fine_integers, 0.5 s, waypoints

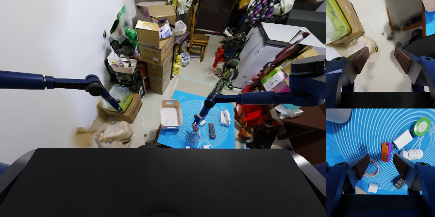R 404 -297 93, 0 -1 -100, 58 -81 1, 51. L 448 338 244, 3 -9 -100, -61 -79 5, 54. Base. Camera 22 1 947, 54 0 -84, 0 -100 1
40373,-29730,9332,29788,9608,-126,5060,44798,33793,24413,29036,-9910,872,5396,0,0,0

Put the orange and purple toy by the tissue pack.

40191,-32253,7592,30328,8272,-76,5208,44804,33811,24419,29040,-9899,871,5556,-4,-4,-3
